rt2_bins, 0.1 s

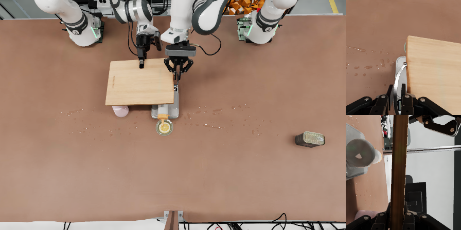R 300 -147 161, 100 0 0, 0 -5 100, 17. L 376 30 198, 56 -7 -82, 0 -100 9, 16. Camera 853 25 1063, -32 -2 -95, 0 100 -2

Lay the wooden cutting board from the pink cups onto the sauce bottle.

0 128 128 128 128 128 128 253 127 128 129 128 128 128 188
